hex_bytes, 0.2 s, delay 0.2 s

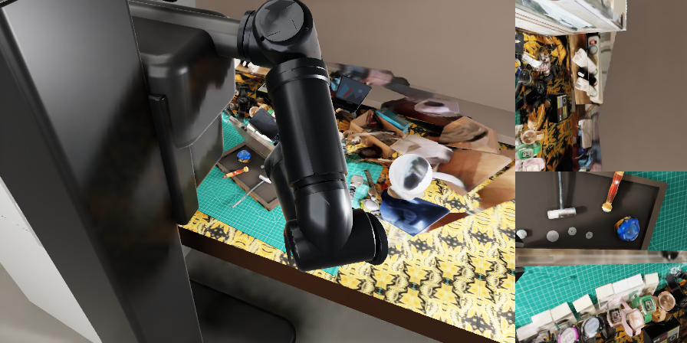R 80 732 813, -4 77 64, 67 -45 59, 14. L -263 596 991, 53 29 80, 84 -1 -55, 107. Camera 869, 0 69 72, 100 0 0

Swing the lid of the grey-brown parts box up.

80087E8088EA811876FFF800800800800800800000
